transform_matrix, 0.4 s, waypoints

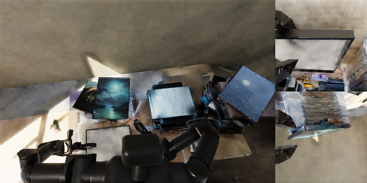R 333 21 277, 78 63 -1, 12 -12 99, 42. L 204 348 54, 15 -76 -63, 11 -63 77, 70. Camera -12 12 1349, 48 0 -88, 1 -100 1
right matrix: -0.615 0.118 0.780 0.333 0.770 -0.125 0.626 0.021 0.171 0.985 -0.014 0.277; gripper: 0.042
left matrix: 0.983 0.110 0.149 0.204 0.184 -0.626 -0.758 0.348 0.010 0.772 -0.635 0.054; gripper: 0.070

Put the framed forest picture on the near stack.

right matrix: -0.603 0.000 0.798 0.342 0.798 -0.006 0.603 0.051 0.005 1.000 0.004 0.250; gripper: 0.043
left matrix: 0.983 0.129 0.134 0.191 0.186 -0.654 -0.733 0.373 -0.007 0.745 -0.667 0.038; gripper: 0.076
